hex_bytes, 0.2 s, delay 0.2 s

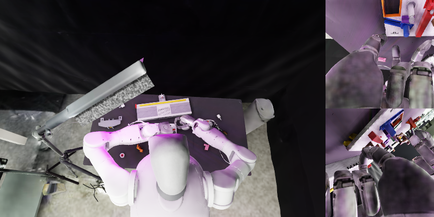R 87 1259 418, -66 74 -14, 21 0 -98, 0, tips -36 -93 190, -39 -97 191, -26 -79 97, -5 -80 91, 14 -85 82. L 45 1226 328, 21 98 -6, 80 -14 59, 23, tips -41 86 192, -41 117 192, -22 83 95, -3 85 90, 15 90 78. Camera 1301, -1 91 40, 100 1 0

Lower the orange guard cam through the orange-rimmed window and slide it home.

800800800800800800FFF80080080080080080080080080080080080080080080081276F7FF7D2767744BEF800800800800800800800800800800800800800800800
